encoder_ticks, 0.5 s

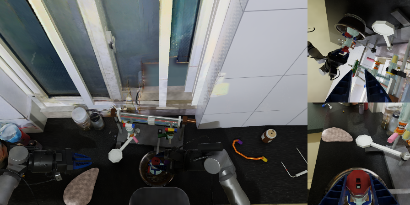R joints -15 -35 10 -117 -83 73 -142, 322 -22 176, 12 86 -50, 99 -15 -1, 38. L joints -7 90 -20 -89 156 71 -10, 317 277 230, 12 -86 -50, 85 35 -39, 20. Camera 45 -24 1316, 45 1 -89, -1 -100 -2
1877,1653,2162,718,1106,2877,438,38,1965,3077,1817,1035,3818,2860,1932,20

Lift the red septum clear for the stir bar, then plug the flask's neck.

1882,1641,2185,735,1101,2848,416,0,1965,3077,1817,1035,3818,2860,1932,21
